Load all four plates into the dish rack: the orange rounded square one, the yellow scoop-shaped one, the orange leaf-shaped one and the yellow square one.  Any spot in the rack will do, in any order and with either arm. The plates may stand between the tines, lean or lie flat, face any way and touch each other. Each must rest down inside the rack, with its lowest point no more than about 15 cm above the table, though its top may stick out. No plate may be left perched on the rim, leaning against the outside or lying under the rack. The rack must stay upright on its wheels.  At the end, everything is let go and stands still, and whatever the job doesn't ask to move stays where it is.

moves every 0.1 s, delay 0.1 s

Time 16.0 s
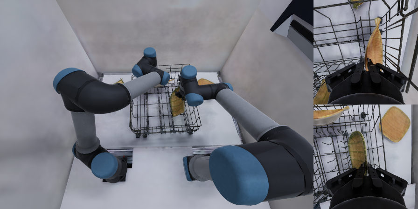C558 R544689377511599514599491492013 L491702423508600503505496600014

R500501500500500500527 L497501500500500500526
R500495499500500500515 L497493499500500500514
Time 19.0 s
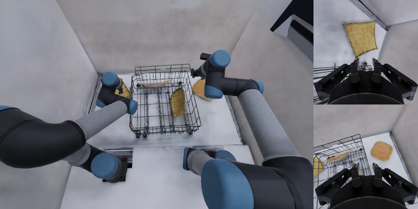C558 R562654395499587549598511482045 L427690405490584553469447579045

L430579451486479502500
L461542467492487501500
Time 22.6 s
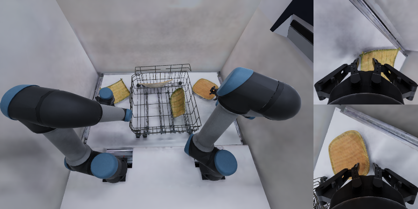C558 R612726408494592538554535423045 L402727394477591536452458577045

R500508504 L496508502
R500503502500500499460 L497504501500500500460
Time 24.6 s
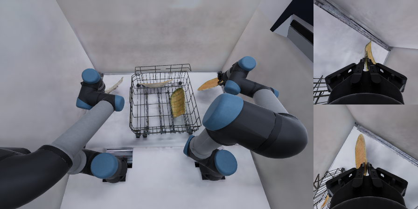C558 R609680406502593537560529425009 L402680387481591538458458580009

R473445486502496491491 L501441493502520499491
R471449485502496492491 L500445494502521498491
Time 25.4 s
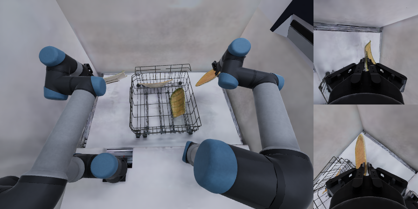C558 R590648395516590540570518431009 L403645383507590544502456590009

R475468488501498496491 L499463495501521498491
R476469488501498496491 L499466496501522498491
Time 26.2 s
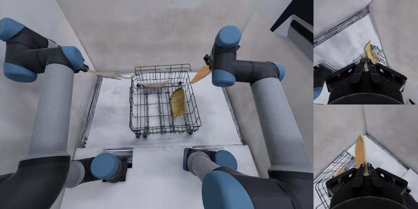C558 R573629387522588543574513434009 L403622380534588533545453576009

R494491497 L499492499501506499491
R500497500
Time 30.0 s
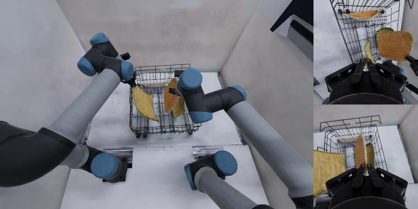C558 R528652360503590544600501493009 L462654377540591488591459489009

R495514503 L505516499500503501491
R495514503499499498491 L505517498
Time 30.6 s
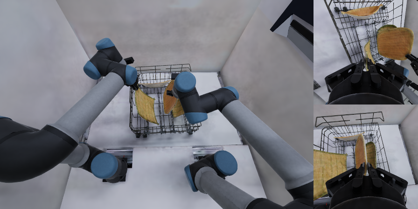C558 R526659362505590543600498494009 L464661377538592487591461484009

R497514503 L505518498499502501491
R497513502500499498491 L505517498500502501491
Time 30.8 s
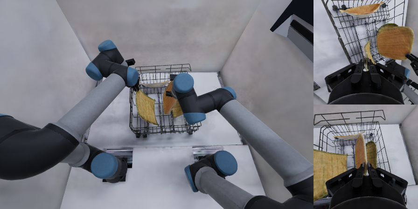C558 R525661363505590543600497495009 L465665377537592485590461483009

R497514502 L504517498
R496516502 L504518497500502501491
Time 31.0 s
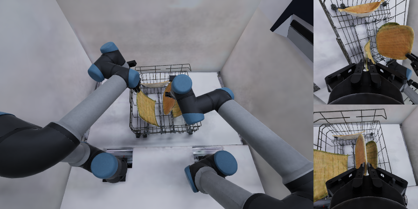C558 R525663363506590543600496495009 L466667377536592485590461482009

R496517502500499499491 L504518498
R496517502 L504516498499502501491
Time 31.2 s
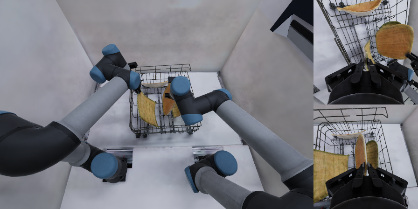C558 R524667363506590543600495495009 L467670377536592485590462481009

R497517501 L504515498
R497517501 L504514497
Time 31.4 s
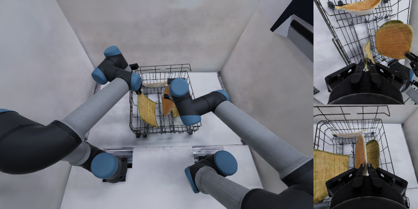C558 R523669364506590543600495496009 L468672377535592484590462480009

R497517501500501499491 L503514497500501500491
R496517501 L503513498
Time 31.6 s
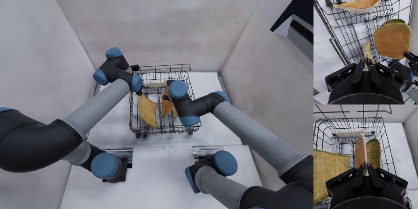C558 R523672364506590543600495496009 L469674376535592484590462480009

R497514500 L502511498
R498510500 L502508499
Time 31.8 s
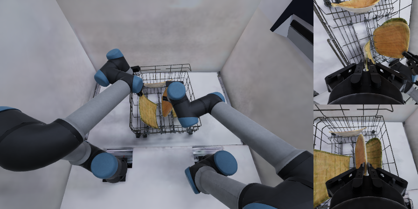C558 R522674364507590544600494495009 L469676376535592484590462479009

R500506500500500500536 L500505498499500501536
R500504500500500500536 L500504499499500501536
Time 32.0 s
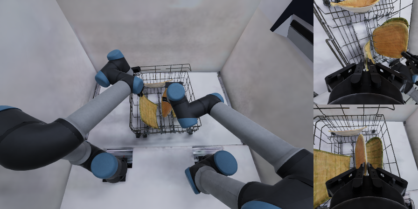C558 R522676364507590544600494495009 L470677376535592484590462479009

R500502499500500500536 L499503499499500501536
R500501499500500500527 L499502499500500500526
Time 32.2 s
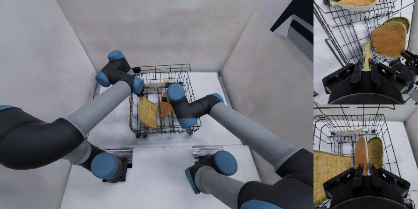C558 R522676364507590544600494495024 L470677376534592483590463479025

R500493496500501500515 L497494501500500500514
R499486493 L494486502
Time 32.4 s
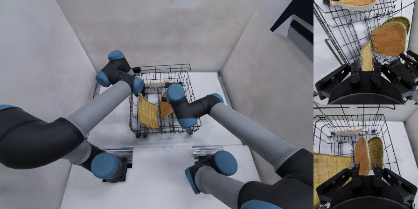C558 R522676364507590544600494495045 L469677376534592483590463479045

R498472487 L490472505
R497465483 L486464506
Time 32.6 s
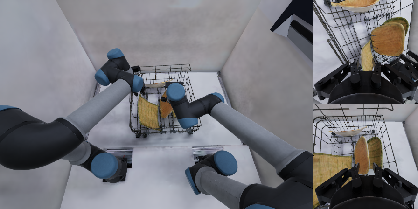C558 R522672362508590543600494494045 L468673377534592483590463479045

R497451484 L486451506
R497444488 L488444505
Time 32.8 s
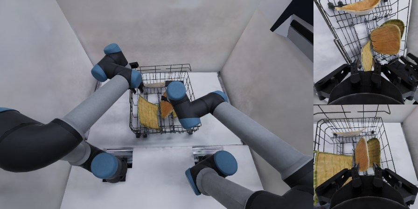C558 R521664359508590543600494494045 L466665378534592483590463479045

R499441496500500500540 L495442501501500500540
R500445501500500500540 L499446499501500500540
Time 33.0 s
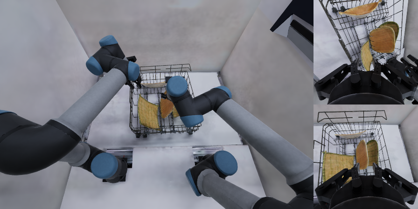C558 R521653357508590543600494494045 L465655378534592483590463479045

R500467503500500500540 L501467498500500500539
R500486501501500500528 L500485499500500500527
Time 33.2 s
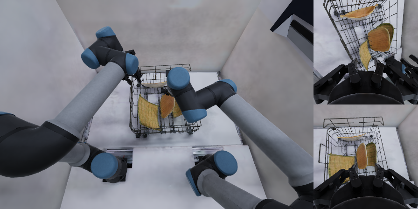C558 R521647358508590543600494494063 L465648378534592483590463479064

R500500500500500500516 L499499500500500500515
hold
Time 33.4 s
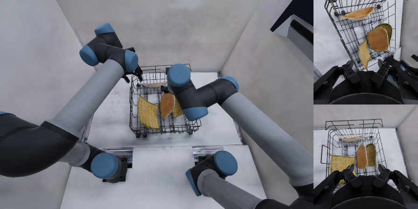C558 R521645358508590544600494494085 L465646378534592483590463479085

hold
hold
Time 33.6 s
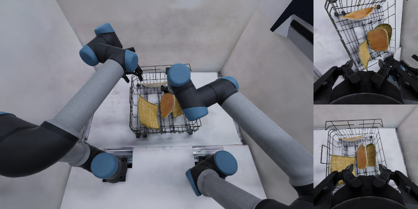C558 R521645358508590543600494494085 L465646378534592483590463479085

hold
hold
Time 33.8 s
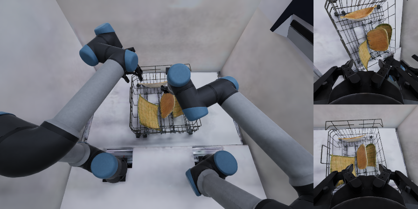C558 R521645358508590543600494494085 L465646378534592483590463479085

hold
hold
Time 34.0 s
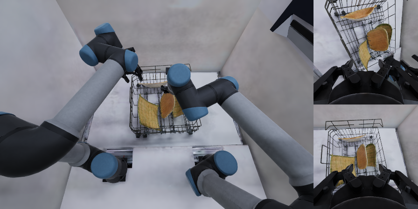C558 R521645358508590543600494494085 L465646378534592483590463479085

hold
hold
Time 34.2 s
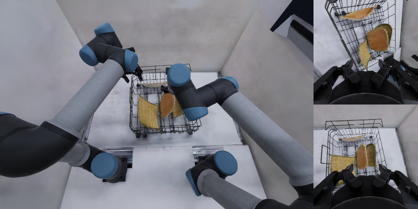C558 R521645358508590543600494494085 L465646378534592483590463479085

hold
hold
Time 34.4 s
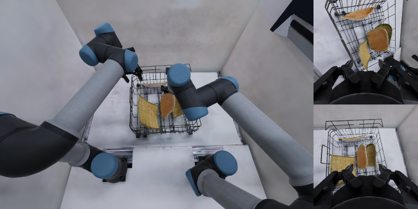C558 R521645358508590543600494494085 L465646378534592483590463479085

hold
hold
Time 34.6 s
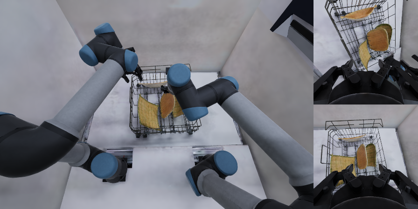C558 R521645358508590543600494494085 L465646378534592483590463479085

hold
hold
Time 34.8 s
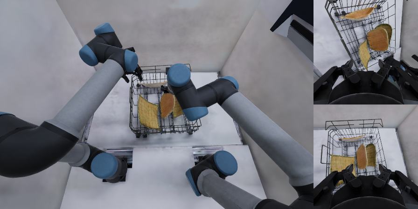C558 R521645358508590543600494494085 L465646378534592483590463479085

done
